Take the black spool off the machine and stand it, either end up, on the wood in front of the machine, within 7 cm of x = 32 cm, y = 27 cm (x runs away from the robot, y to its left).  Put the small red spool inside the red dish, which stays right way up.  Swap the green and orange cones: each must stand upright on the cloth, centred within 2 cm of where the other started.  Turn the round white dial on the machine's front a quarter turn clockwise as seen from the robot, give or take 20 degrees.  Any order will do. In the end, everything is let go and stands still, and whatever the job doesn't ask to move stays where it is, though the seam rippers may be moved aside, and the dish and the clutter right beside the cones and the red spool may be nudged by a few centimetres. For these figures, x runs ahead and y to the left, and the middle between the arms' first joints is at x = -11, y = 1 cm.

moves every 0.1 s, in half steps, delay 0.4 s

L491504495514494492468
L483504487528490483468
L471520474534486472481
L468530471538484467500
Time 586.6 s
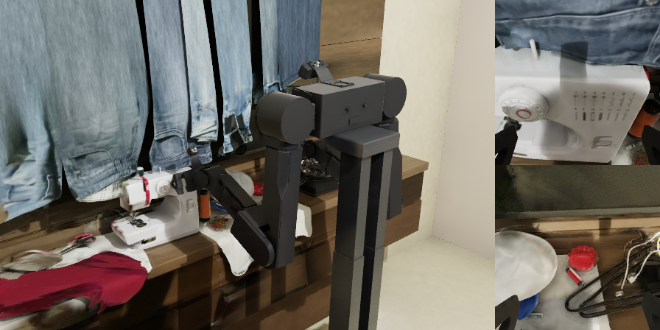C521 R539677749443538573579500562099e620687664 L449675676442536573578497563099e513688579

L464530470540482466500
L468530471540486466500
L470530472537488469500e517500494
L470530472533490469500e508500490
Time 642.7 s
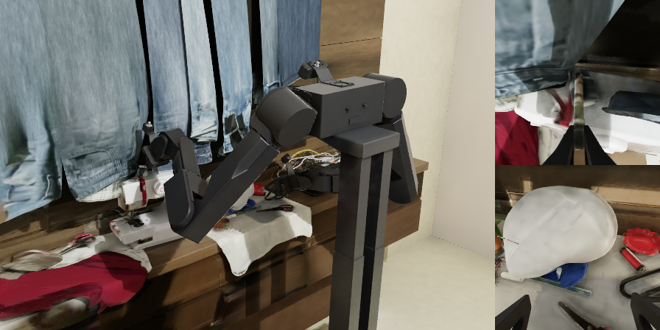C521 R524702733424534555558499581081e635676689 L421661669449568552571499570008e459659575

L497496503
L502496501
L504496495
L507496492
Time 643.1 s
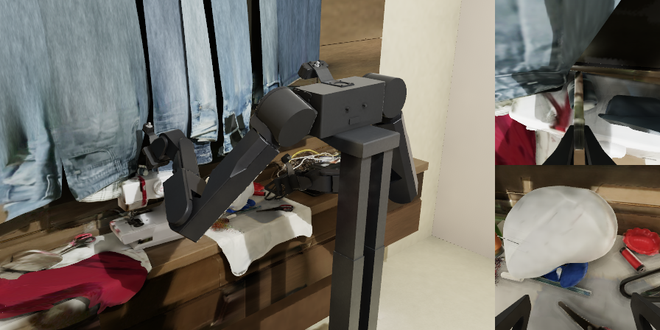C521 R524702733424534555558499581081e635676689 L420661670448567553571499570008e458658575

L510496489
L510496489e493488485
L510494489e491486484
L510494495
L510494502
L511494506
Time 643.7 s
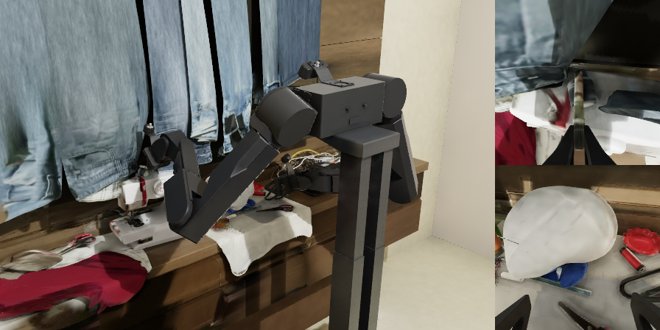C521 R524702733424534555558499581081e635676689 L421662669448567553571499571008e458658574

L511494506
L511494506
L511494506
L507494505
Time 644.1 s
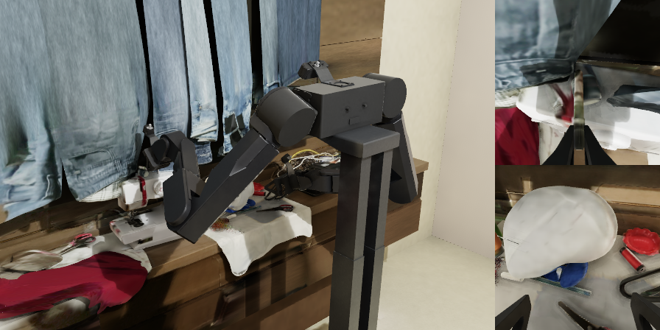C521 R524702733424534555558499581081e635676689 L421662667448568552570500571008e457656572

L503494503
L501494503
L499494502
L497496501
L497494501
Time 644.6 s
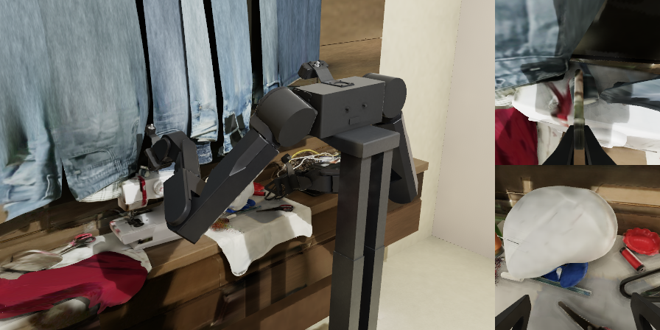C521 R524702733424534555558499581081e635676689 L422662668448568553571500570008e457656572

L497494501
L497494501
L499494502
L499496502
L499496502
L497496501
L497496501
L503496499
L506496496
L510496495
L510498491
L510502489
L509502488
L503500491e493488489
L498498493e493488491
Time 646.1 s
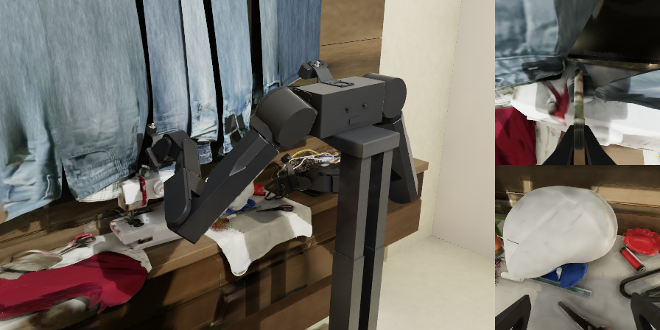C521 R524702733424534555558499581081e635676689 L424661668449567553571499570008e457656572

L498490495
L498478499
L496470500
L493464502
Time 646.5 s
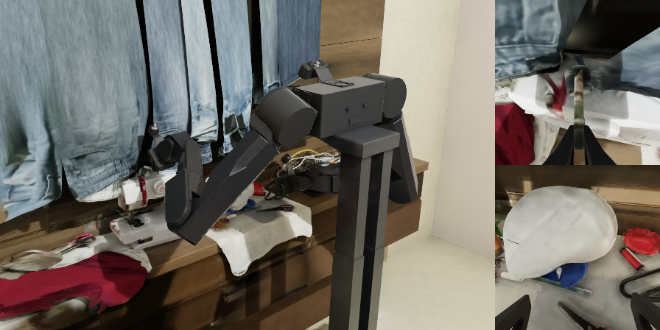C521 R524702733424534555558499581081e635676689 L425662667449567553571499570008e458656571

L489468500504512506493e480468480
L487476500504524506493e482462461
L475486487501522509493
L478496490503520503493
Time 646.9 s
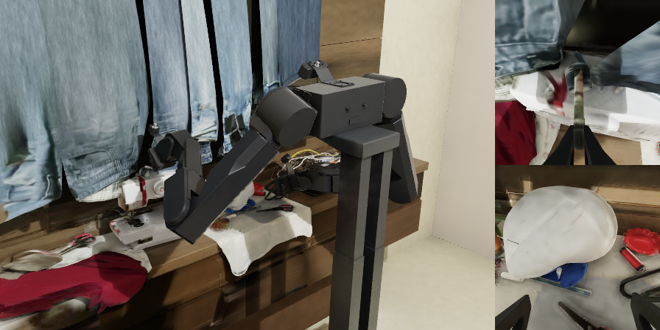C521 R524702733424534555558499581081e635676689 L426661666450569552571499570008e456654570

L476508485499520502493
L470510483499520502493
L466504481501518503493
L466506481501516503493
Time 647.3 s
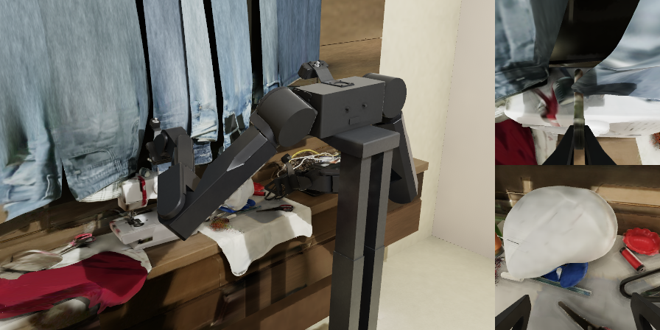C521 R524702733424534555558499581081e635676689 L427657668459565564584499555008e454649565

L468508484501518503493
L470508484500518500493
L466508483500518500493
L464502487501518503493
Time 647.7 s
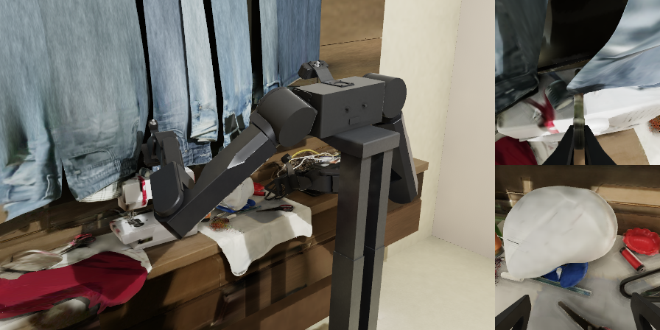C521 R524702733424534555558499581081e635676689 L426657668471564571592499539008e453645559

L464498489501514503493
L468490494504510501493
L475494497
L480496497
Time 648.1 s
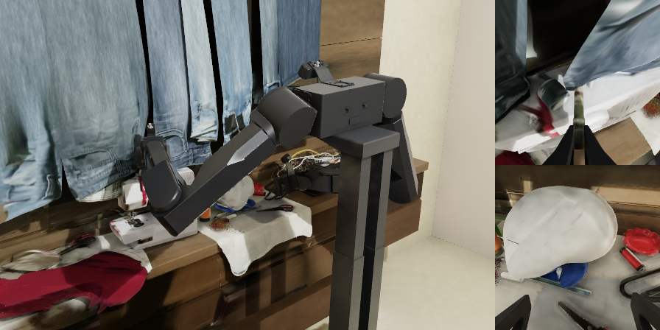C521 R524702733424534555558499581081e635676689 L425660667487563577598499518008e452640555

L485494499
L487492500
L487490500
L489490500
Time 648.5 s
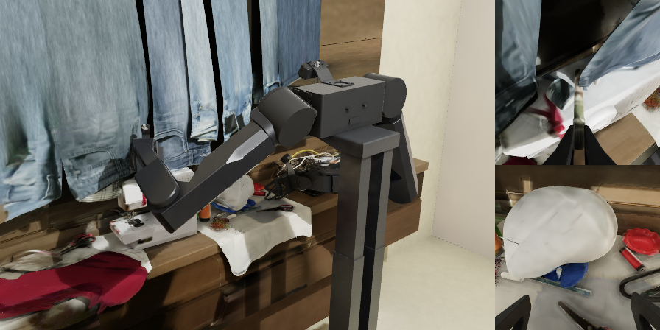C521 R524702733424534555558499581081e635676689 L422660666492562578599499511008e451637555

L492492499
L494496498
L496498499
hold
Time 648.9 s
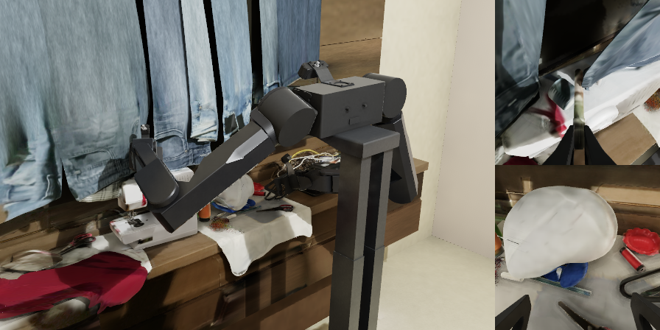C521 R524702733424534555558499581081e635676689 L421660666492562578599499511008e451637555

hold
hold
L497498503494492500493
L494496504489482500493
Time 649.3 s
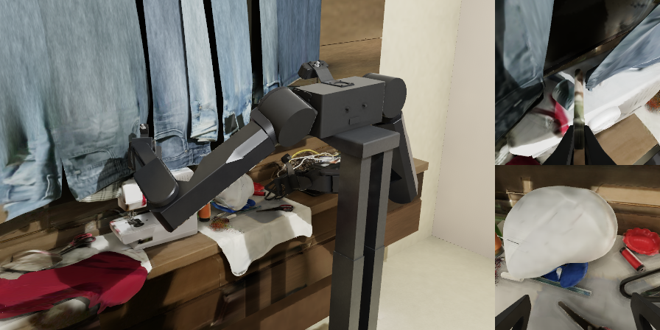C521 R524702733424534555558499581081e635676689 L421659666491562578599499512008e450637555

L505490515489482500493
L518490520490486498493
L520492527491486497493
L517494523489484496493
L515496523493486495493
L518500521495488496493
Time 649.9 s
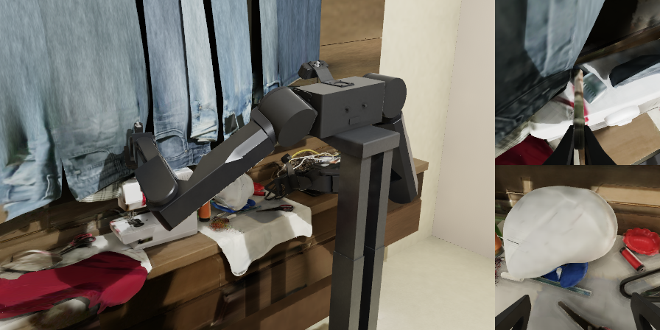C521 R524702733424534555558499581081e635676689 L416659664480569570596500528008e450637557

L516510514496494499493
L520512516
L515514510
L514520507
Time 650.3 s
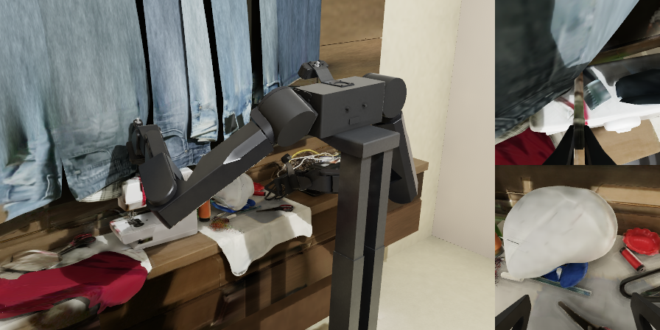C521 R524702733424534555558499581081e635676689 L415658666472575560591500542008e448639563

L514520507
L515520506
L519518501
L520518497
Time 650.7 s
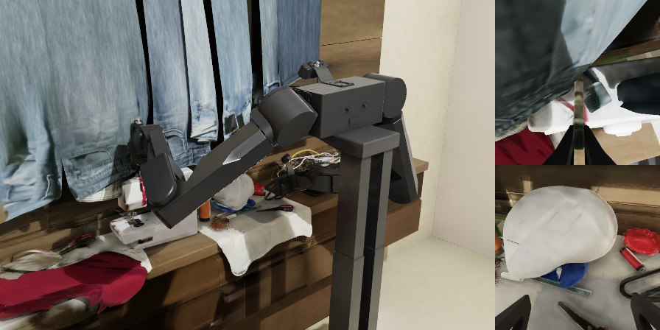C521 R524702733424534555558499581081e635676689 L416659667471575559590501544008e448640564

L523520496
L524518494
L524514494
L524514492
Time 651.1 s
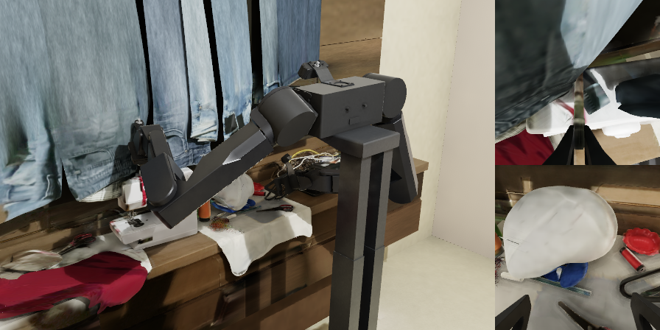C521 R524702733424534555558499581081e635676689 L416659667471575560590501543008e448640565

L522512491
L519510490
L514510490
L511510493
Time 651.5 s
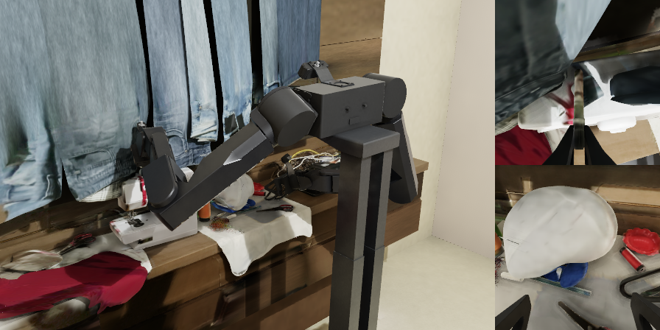C521 R524702733424534555558499581081e635676689 L418661667472575559590500543008e449641564

L508510495
L508510495
L508510495
L508510496
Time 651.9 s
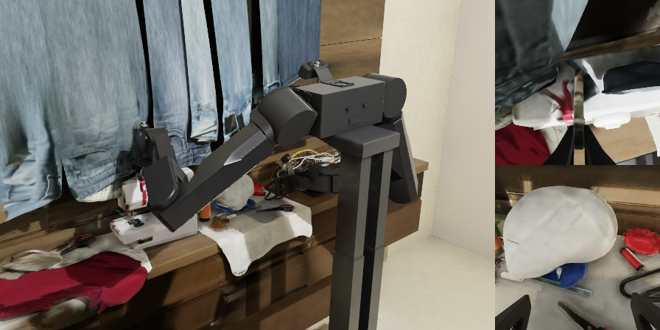C521 R524702733424534555558499581081e635676689 L420661666472575560591500542008e450641563

L505510498
L503508497
L503508497
L503506499
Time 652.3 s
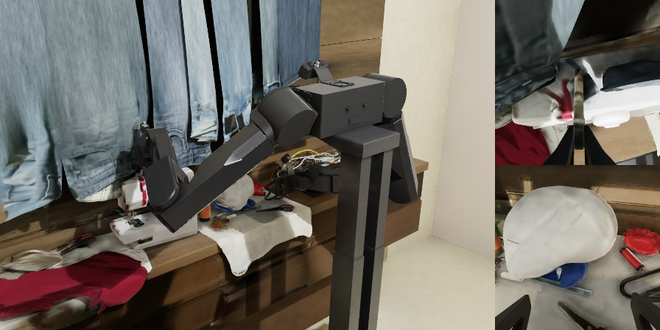C521 R524702733424534555558499581081e635676689 L421661666472575560591500542008e450641562

L503506499
L503506499
L503504499
L503504499
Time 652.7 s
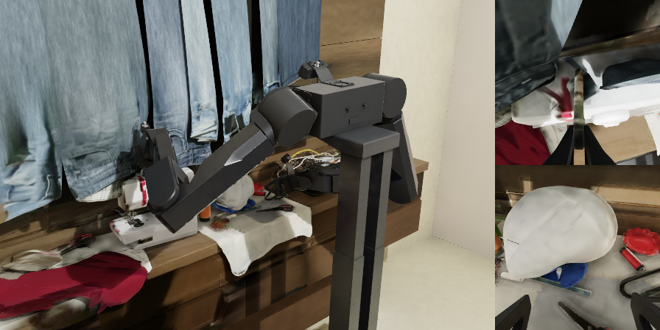C521 R524702733424534555558499581081e635676689 L421661666472575560591500542008e450642562

L502504501
hold
L505504498
L508506495
L509506493
L507504492
L500500489
L495500490
L490500488
L488500487
L484500486
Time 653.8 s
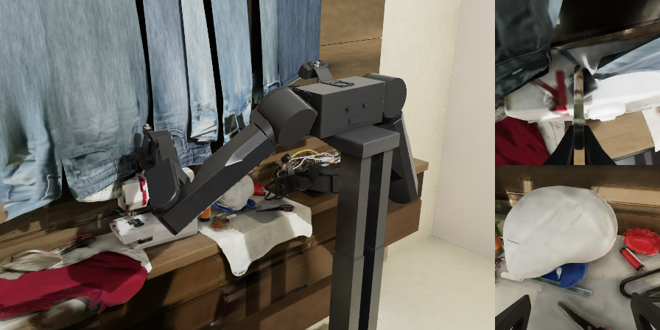C521 R524702733424534555558499581081e635676689 L423662665473575560591500542008e451642561

L484502486
L486502491
L486502493
L488494493
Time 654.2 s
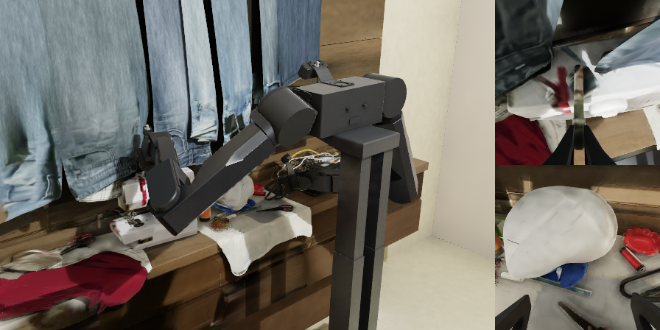C521 R524702733424534555558499581081e635676689 L423663663473575560591500541008e451641559

L488488493
L489482496
L490476498
L490470503
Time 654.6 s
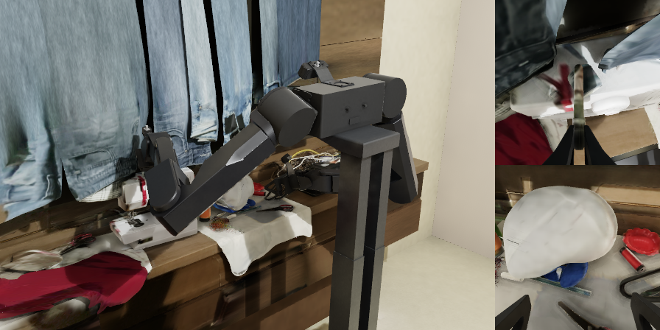C521 R524702733424534555558499581081e635676689 L422663662473575560591500541008e451641558

L492464505
L493466508
L490468509506500502493
L490468509507500503493
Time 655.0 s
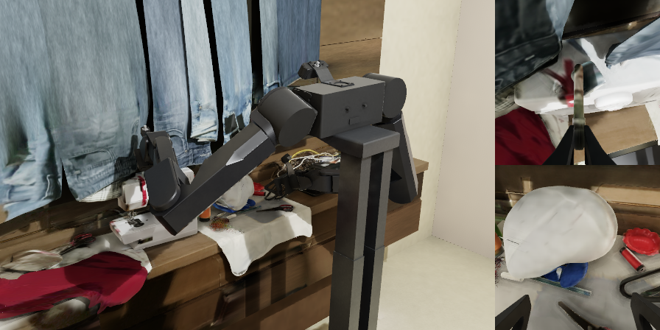C521 R524702733424534555558499581081e635676689 L422663661473577558591500542008e451640558

L488468508507500505493
L488470508507500505493
L488470508507500505493
L491474507505500504493
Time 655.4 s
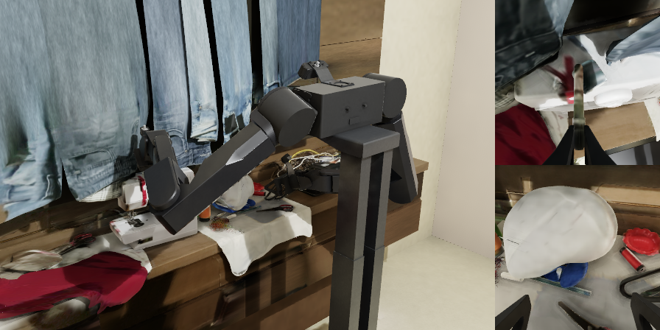C521 R524702733424534555558499581081e635676689 L422662660474578557591499542008e451640558

L492482505
L497490503
L497496501
hold
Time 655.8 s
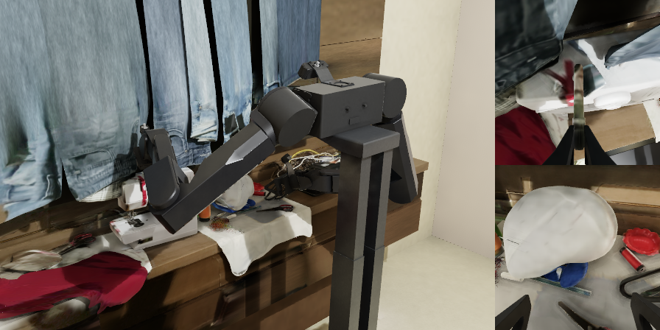C521 R524702733424534555558499581081e635676689 L422661661474577558591499542008e451640558

hold
L510496478
L520494456
L548510428499504502493
L572526420498508499493
L600562471498518499493
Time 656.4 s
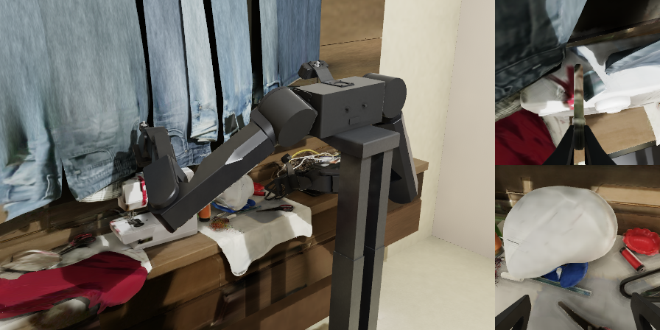C521 R524702733424534555558499581081e635676689 L421659661473576559591500542008e450639558

L608580531504524501493
L622598569508528495493
L629614567503528493493
L621612560502526494493e538590546
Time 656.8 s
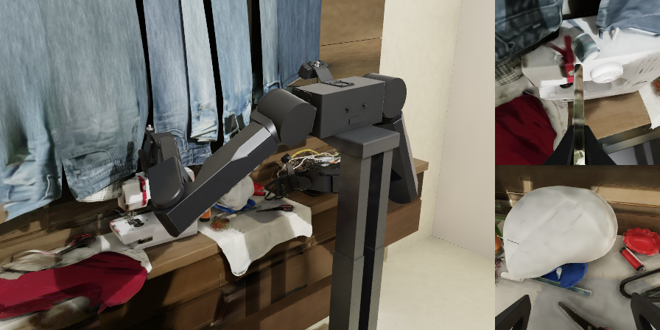C521 R524702733424534555558499581081e635676689 L429660649473574561592501540008e455635546

L616610560503526493493e542588548
L608620559501520492493
L602622559498518493493
L600624563496516492493
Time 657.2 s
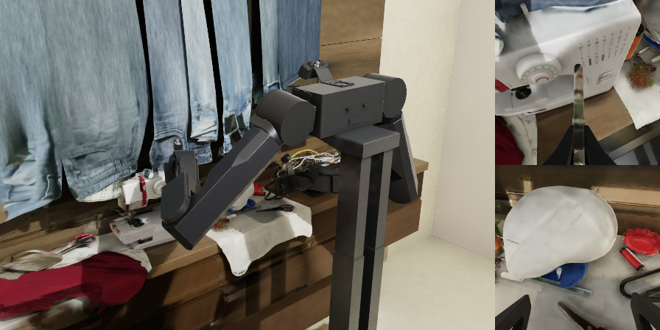C521 R524702733424534555558499581081e635676689 L448674661481569569597503523008e459647551

L594620569498512495493
L585608570500510494493
L576598566500508496493
L556588551496506499493
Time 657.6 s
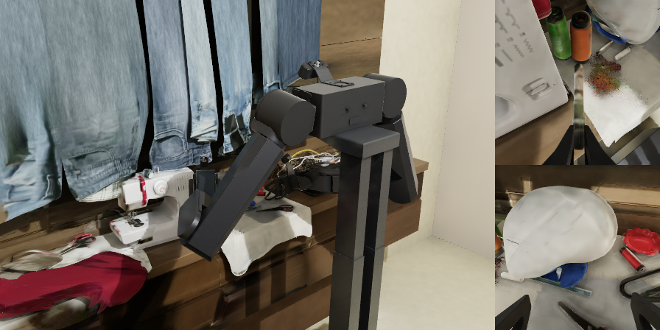C521 R524702733424534555558499581081e635676689 L467693675493567574600502508008e467662561

L547578539496504499493
L531562526
L525554518
L519548513
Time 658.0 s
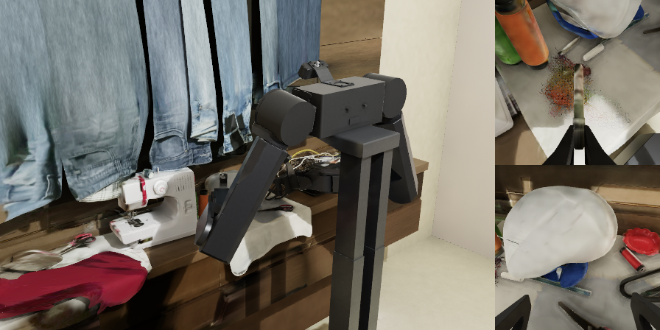C521 R524702733424534555558499581081e635676689 L481710687498565576600501502008e474672573

L517548513496502499493
L515544510
L512540507
L513526505
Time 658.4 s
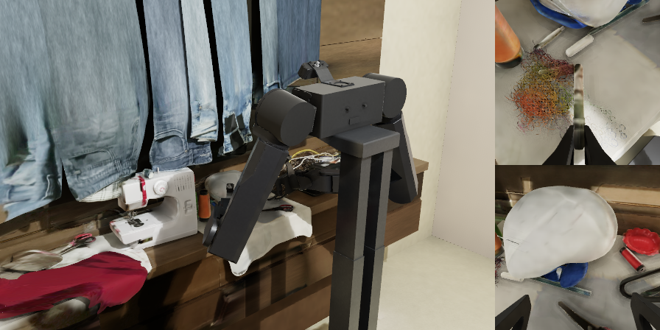C521 R524702733424534555558499581081e635676689 L486722693499565576600501501008e479676580

L514516503
L515506506
L515504506
L515504506
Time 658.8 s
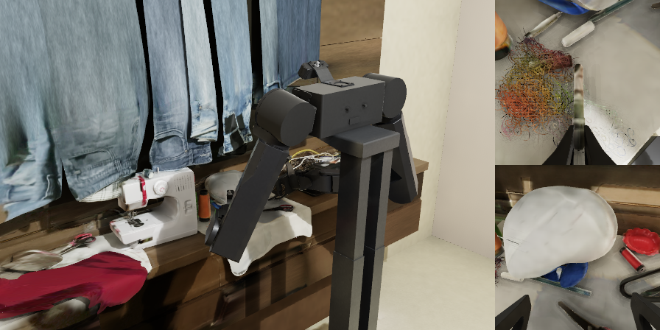C521 R524702733424534555558499581081e635676689 L487728694499566575600500501008e480677583

L511504504
L506502502
hold
hold
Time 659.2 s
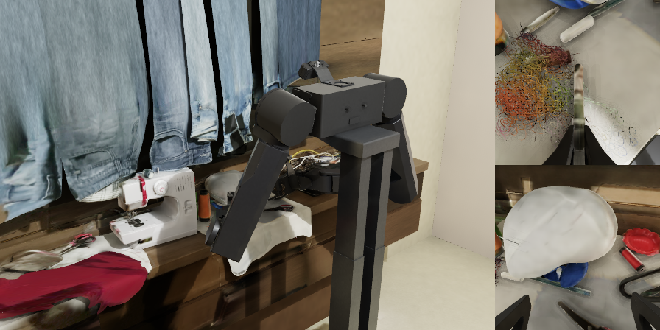C521 R524702733424534555558499581081e635676689 L487729694499566575600500501008e480677583

hold
L500500500500502500517
L500500500500502500517
L498500499500500500513
hold
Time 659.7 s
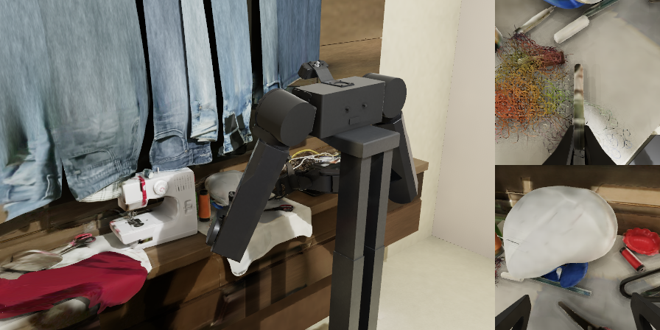C521 R524702733424534555558499581081e635676689 L488730694500566575600500500008e480678584

hold
hold
hold
L498480489
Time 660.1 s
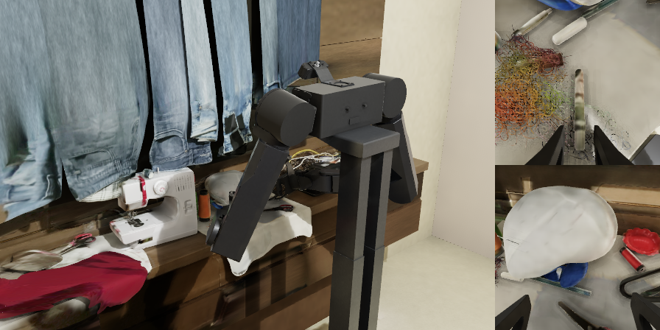C521 R524702733424534555558499581081e635676689 L489730695501566575600500499023e480677584

L497458480502498501500
L483428470511492500500
L472422455516486497500
L448412438523478500500
L433400433529472502500
L426392430531468503517
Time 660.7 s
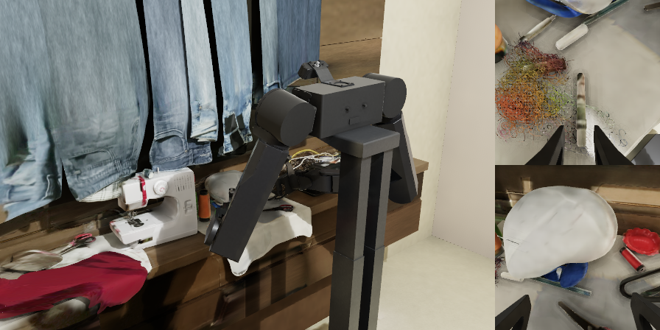C521 R524702733424534555558499581081e635676689 L488725694499566575600501500023e479677581

L423388433532466506517
L419390436531464507509
L417394437531460509500e538498444
L408400442529456513500e545508465
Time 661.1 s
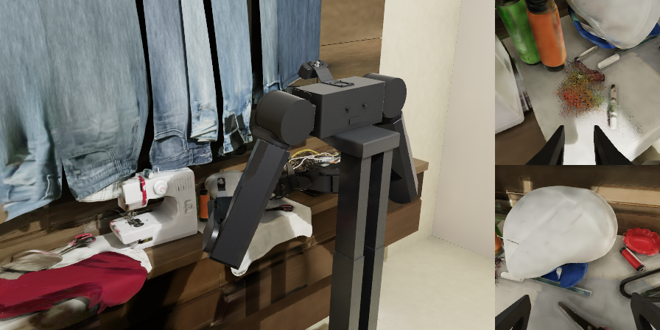C521 R524702733424534555558499581081e635676689 L478710685487555583599501515023e479674568

L405404446529452515500
L418416457525456513500
L427424460520462514500
L437444474515472510500
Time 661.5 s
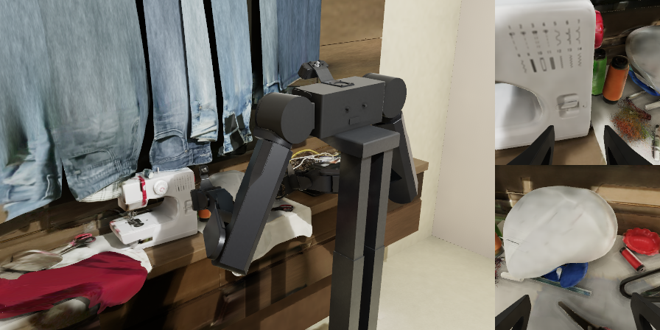C521 R524702733424534555558499581081e635676689 L460690673462535586591500541039e483671555

L440452490514478509500
L447464506510484508500
L451482512505488504500
L456496516501494503500
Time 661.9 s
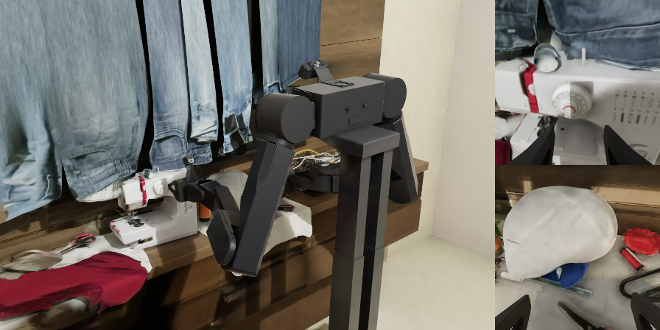C521 R524702733424534555558499581081e635676689 L441674664433516573574502567039e489674555

L456500520
L461502518
L467502515
L480502508
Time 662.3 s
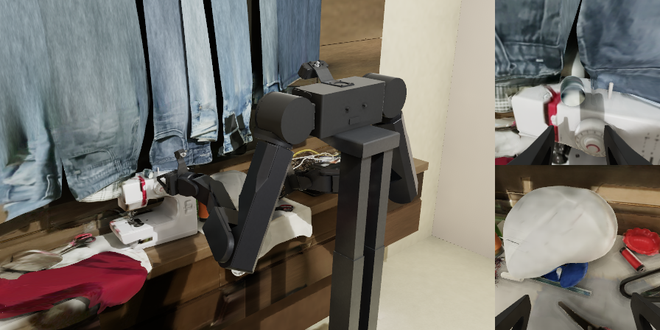C521 R524702733424534555558499581081e635676689 L432667664426508566567500575039e487676560

L489500502e507508511
Le511508506
L495498496
L496498494
